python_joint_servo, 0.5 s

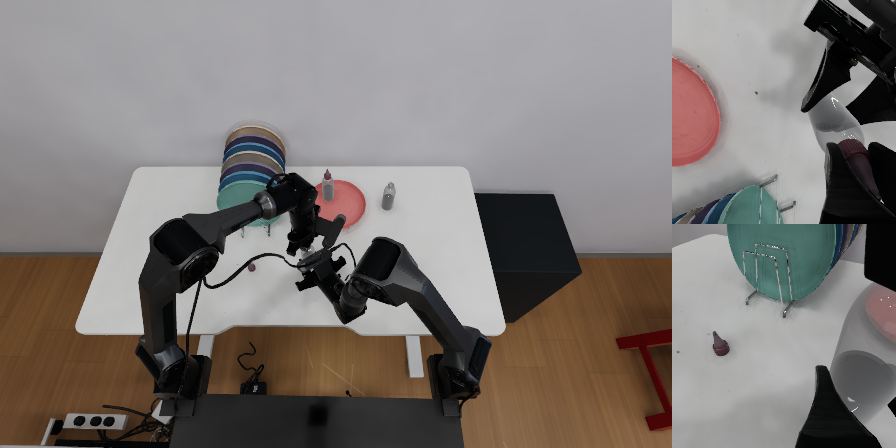R joints 60 132 -43 30 -63 -5, 295 33 101, 76 49 -42, 54 -84 0, 38. L joints -43 116 -90 2 67 70, 298 34 187, -1 0 -100, -91 40 1, 21. Camera -152 -47 1011, 53 1 -85, 0 -100 -1
right.servo_j([1.041, 2.302, -0.749, 0.522, -1.092, -0.083])
right.gripper.move(0.038)
left.servo_j([-0.752, 2.018, -1.563, 0.039, 1.175, 1.224])
left.gripper.move(0.021)

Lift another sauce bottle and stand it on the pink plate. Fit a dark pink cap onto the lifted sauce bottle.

right.servo_j([1.034, 2.299, -0.745, 0.507, -1.106, -0.077])
right.gripper.move(0.000)
left.servo_j([-0.748, 2.015, -1.569, 0.038, 1.188, 2.043])
left.gripper.move(0.034)
